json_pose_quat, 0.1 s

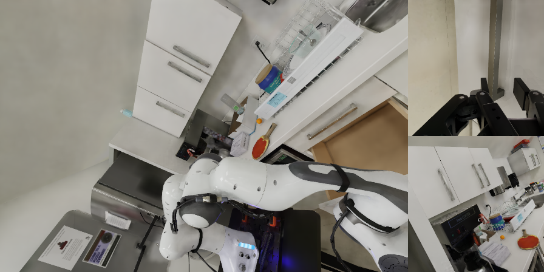R 264 -491 -232, 63 15 -76, 73 20 65, 36. Camera -12 -769 512, 50 85 -16, 31 -34 -89
{"arm": {"position": [0.264, -0.491, -0.232], "rotation": [0.220, 0.573, 0.743, 0.268], "gripper": 0.036}}

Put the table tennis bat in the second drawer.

{"arm": {"position": [0.273, -0.471, -0.157], "rotation": [0.214, 0.565, 0.747, 0.278]}}
